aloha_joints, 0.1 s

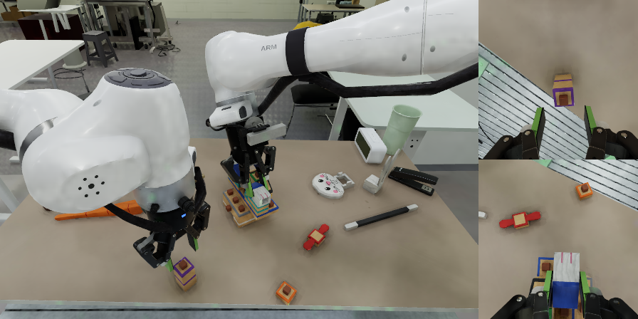R joints -5 37 59 -91 -18 82 -148, 382 -43 119, -45 -24 -86, -48 88 0, 31. L joints -47 -29 -6 -154 -3 125 -93, 219 110 107, 0 0 -100, 71 -70 1, 49. Camera -64 7 562, 78 -1 -62, -1 -100 1
[-0.829, -0.508, -0.097, -2.688, -0.054, 2.188, -1.616, 0.60, -0.083, 0.642, 1.025, -1.581, -0.309, 1.431, -2.580, 0.38]

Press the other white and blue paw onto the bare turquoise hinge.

[-0.828, -0.494, -0.095, -2.696, -0.059, 2.207, -1.618, 0.60, -0.085, 0.642, 1.023, -1.593, -0.315, 1.447, -2.581, 0.01]
